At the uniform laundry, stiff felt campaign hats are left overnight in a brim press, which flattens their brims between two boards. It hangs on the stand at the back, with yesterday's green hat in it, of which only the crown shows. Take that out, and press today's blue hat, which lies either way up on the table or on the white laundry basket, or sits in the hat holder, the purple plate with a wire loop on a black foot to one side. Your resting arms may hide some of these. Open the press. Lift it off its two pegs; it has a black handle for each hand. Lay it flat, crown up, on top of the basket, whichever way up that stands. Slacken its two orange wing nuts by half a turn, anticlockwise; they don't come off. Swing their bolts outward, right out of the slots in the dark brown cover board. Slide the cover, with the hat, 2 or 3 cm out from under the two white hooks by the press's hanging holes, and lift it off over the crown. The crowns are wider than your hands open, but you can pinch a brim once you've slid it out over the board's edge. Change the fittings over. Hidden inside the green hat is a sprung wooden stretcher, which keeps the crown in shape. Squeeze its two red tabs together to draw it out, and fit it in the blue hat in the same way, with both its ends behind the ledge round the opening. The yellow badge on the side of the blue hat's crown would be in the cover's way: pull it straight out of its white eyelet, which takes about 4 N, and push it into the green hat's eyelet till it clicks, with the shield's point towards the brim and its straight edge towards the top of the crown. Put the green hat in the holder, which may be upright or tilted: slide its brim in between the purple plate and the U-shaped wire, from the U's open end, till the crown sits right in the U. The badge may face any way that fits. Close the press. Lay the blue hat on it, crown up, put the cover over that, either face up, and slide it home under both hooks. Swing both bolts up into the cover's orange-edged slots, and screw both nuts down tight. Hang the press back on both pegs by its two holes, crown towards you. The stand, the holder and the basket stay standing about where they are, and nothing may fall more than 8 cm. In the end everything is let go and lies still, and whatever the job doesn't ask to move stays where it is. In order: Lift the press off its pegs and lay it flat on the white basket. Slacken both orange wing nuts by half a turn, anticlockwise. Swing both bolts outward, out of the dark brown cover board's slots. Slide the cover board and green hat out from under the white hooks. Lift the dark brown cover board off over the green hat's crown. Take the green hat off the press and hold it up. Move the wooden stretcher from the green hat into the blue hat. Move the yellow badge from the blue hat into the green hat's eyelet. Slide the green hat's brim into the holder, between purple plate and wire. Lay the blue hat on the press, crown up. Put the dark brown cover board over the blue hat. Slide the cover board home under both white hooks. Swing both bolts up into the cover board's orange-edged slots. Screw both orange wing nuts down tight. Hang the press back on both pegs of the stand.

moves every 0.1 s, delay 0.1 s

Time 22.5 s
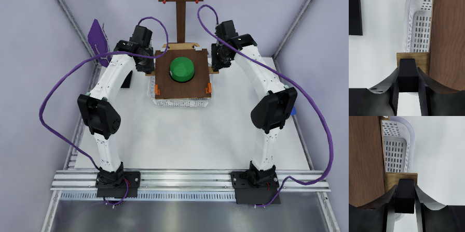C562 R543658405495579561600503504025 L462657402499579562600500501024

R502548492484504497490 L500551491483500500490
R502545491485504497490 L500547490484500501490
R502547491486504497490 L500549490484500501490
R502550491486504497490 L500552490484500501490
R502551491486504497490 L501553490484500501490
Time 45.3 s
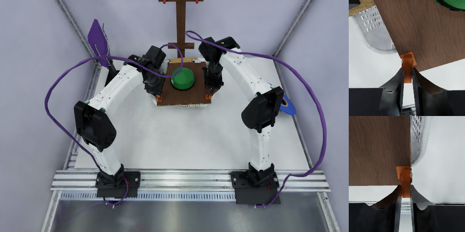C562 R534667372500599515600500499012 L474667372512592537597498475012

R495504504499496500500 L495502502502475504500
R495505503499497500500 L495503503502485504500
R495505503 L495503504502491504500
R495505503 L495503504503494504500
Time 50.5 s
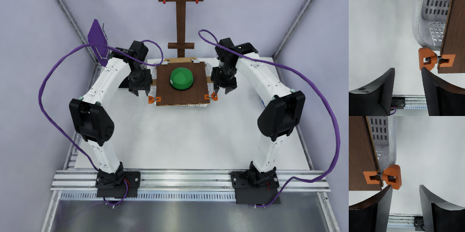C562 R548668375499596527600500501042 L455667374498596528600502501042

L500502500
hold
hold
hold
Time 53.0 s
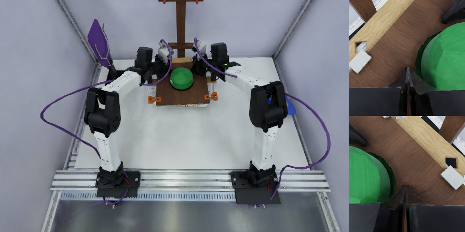C562 R514671414430543557563500577000 L489672412569544558564501423000

R489490462502496503500 L510491465502502498500
R491490463501496503500 L508491467502502498500
R492491465501497502500 L508491467502502497500
R491492465500496502500 L508492468501502497500
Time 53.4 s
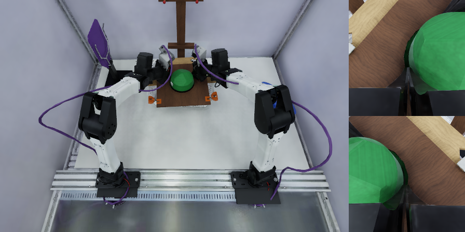C562 R513671406429542557562499578000 L490672403569544558563502423000

R490492473500496503500 L508492476501502497500
R489492480500496503500 L509492483501501497500
R489492486500496503500 L509492489501501497500
R489491487501496503500 L508492489501501497500
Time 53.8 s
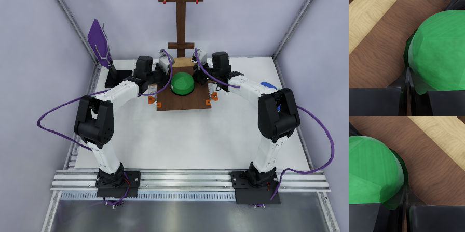C562 R514671401429543556562499578000 L490672399569544557563502422000

R489491487501496503500 L509492489501501497500
R489491487501496503500 L508492489501501497500
R489492487500496503500 L508492490501502497500
R490492490500497503500 L508492494501502497500
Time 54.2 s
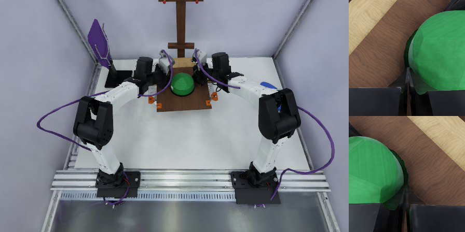C562 R513671400429543556562499579000 L490672397569544558563502423000

R493492494501497503500 L506493498501502497500
R497493498501498503500 L503494500
R500494501 L500495501
R501495503 L499497501
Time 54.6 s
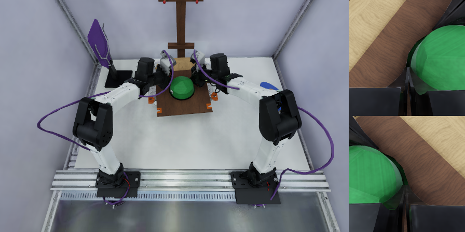C562 R510670397427542554559501580000 L492670396571542557562501422000

R502496503 L498498501
R503497503 L498498501
R504498504 L498499502
R504499504 L498500502
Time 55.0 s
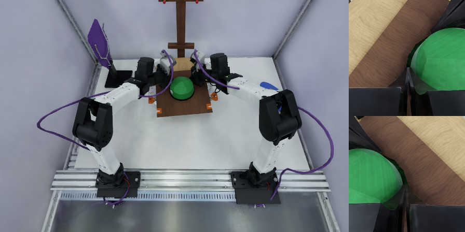C562 R510669397426541553559501581000 L493670396572541556562501421000

R504499503 L498500501
R502500502
R501500502
R501500502
R501500502
R501500502
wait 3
R509495505499500499500 L490495505499501502500
R517490509498499498500 L480489509498502503500
R536474508500500496500 L459475507502498507500
R550461505504502495500 L443461505508493512500
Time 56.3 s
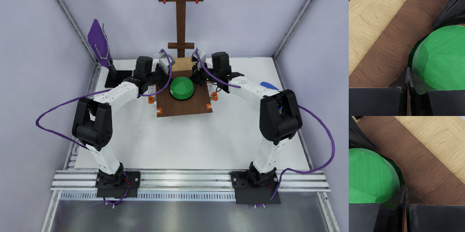C562 R512668399426541553559502581000 L490669397572542555561500421000

R543448488513507488500 L451461488518485523500
R529435474522512483500 L466463477526480534500
R514433461526515480500 L487476460530478541500
R506444453524518480500 L499488451529477544500
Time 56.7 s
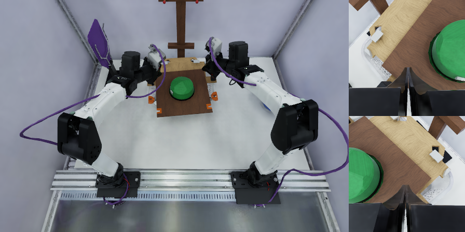C562 R526648398434536566566485574000 L479653392558540571567525430000

R509464468520517482500 L505497450529476543500
R514480486517517483500 L506495452531474541500
R515496503511514485500 L513496455533474538500
R511505509508510487500 L519498455534474535500
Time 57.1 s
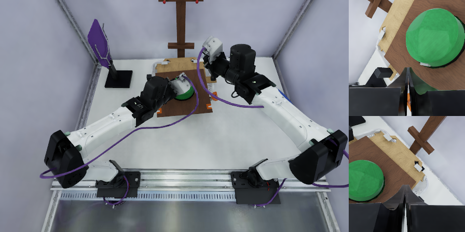C562 R525628385445523580569459559000 L491651371540536585554566447000

R505509507504506491500 L524508456533474533500
R501510505502503494500 L528521456531474533500
R500511503500502496500 L529535458527475532500
R499511503499501497500 L529540460524477530500
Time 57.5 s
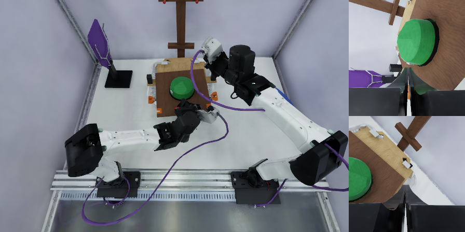C562 R527627386451522585570451553000 L507656354524517596531592476000

R498511502499501497500 L522539470518480525500
R498511502499501497500 L518535477514483520500
R498511502499501497500 L513522486509487512500
R498511502 L510517490506489507500
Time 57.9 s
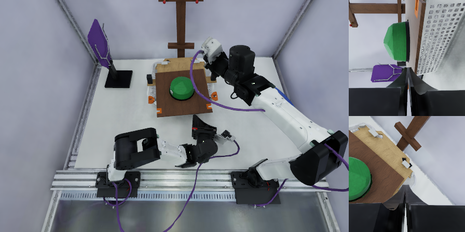C562 R527627386452522585569451552000 L518672345512505599503600495000

R498509502 L503511493503491504500
R499507503 L499508495502493502500
R499505503 L496507497501494502500
R499505503 L496507497501494502500
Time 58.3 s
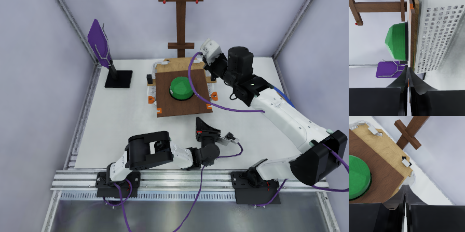C562 R527628386453523585569450552000 L521674343509501600501600499000

R499505502 L496509497500495503500
R499503501 L497511497500495504500
L498510498499496504500
L499506498500497503500
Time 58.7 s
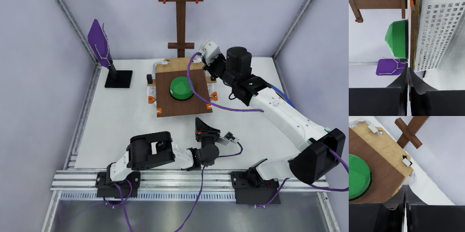C562 R527630387453524585569450552000 L520675343506500600500600500000

L499502499
hold
hold
hold
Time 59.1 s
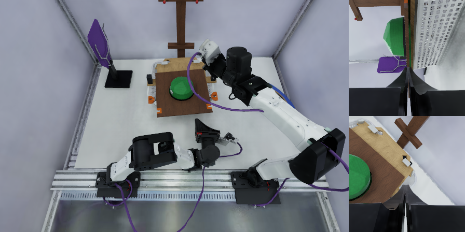C562 R527630387453524585569450552000 L520676342503500600497600500000

hold
L502499508501501499532
L503499515501501499532
L504500520501501499527
L503500523
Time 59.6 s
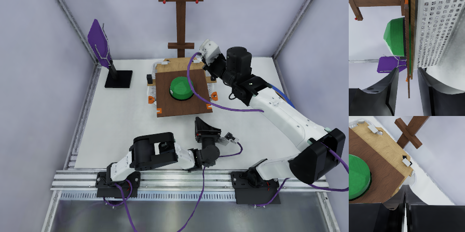C562 R527630387453524585569450552000 L520676343503500600498600501030

L502500524
L503500523
L504500521
L504500521
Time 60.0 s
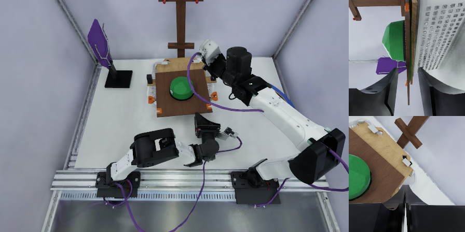C562 R527630387453524585569450552000 L520675349502499600499600501031

L503501520500501501500
L502501520
L502502515
L502503510
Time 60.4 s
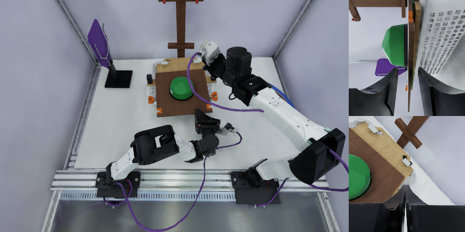C562 R527630387453524585569450552000 L520675353501498600500600502031

L502502507500502502500
L503502505
L502502505
L502501505
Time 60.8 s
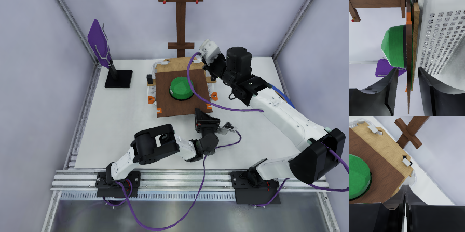C562 R527630387453524585569450552000 L520675354501499600499600501031

L502500505
L501500504
L500500502
hold
